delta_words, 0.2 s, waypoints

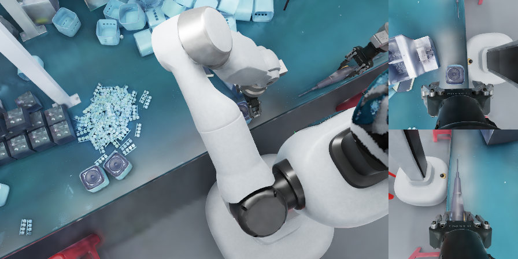R 570 1296 567, -37 91 -21, -48 0 88, 39. L 175 1170 399, 0 100 0, 40 0 -91, 93. Camera 1317, 1 97 26, 100 -1 0

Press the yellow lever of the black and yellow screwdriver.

R left 1 tipaway 0 close 17 L open 1
